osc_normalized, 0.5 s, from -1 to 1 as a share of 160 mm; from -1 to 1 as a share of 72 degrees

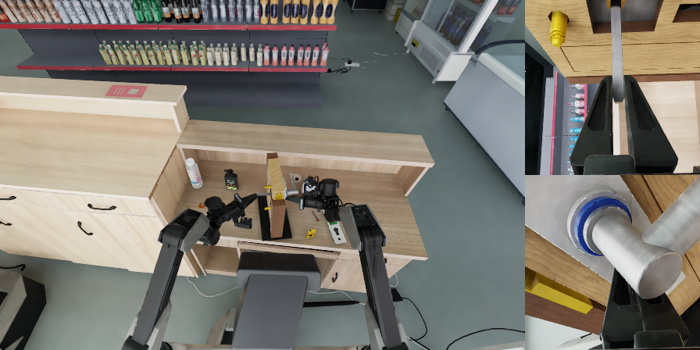R 513 -85 205, 29 94 -20, 76 -35 -55, 0. L 495 48 235, 58 -81 2, 3 0 -100, 8. Camera -59 5 1013, 65 1 -76, 1 -100 0

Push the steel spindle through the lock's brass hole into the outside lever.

[-0.004, 0.000, 0.000, 0.000, 0.000, 0.000, 1.00, 0.002, -0.052, 0.005, 0.000, -0.001, -0.002, 1.00]
